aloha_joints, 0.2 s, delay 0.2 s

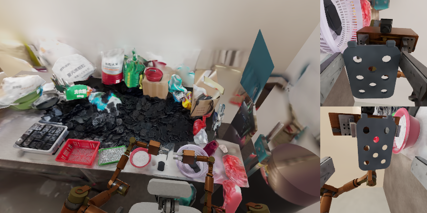R joints 142 -104 -57 -79 65 98 6, 462 -57 209, 7 99 -10, 3 -10 -99, 74. L joints 25 99 -93 -67 -77 82 -18, 496 9 200, -16 -98 -12, -2 -12 99, 54. Camera -92 30 1322, 70 5 -71, 8 -100 1
[0.428, 1.731, -1.629, -1.172, -1.346, 1.436, -0.313, 0.64, 2.485, -1.816, -0.996, -1.385, 1.139, 1.707, 0.101, 0.88]

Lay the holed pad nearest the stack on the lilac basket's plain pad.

[0.458, 1.731, -1.610, -1.175, -1.428, 1.381, -0.287, 0.58, 2.462, -1.820, -1.014, -1.352, 1.207, 1.666, 0.088, 0.88]
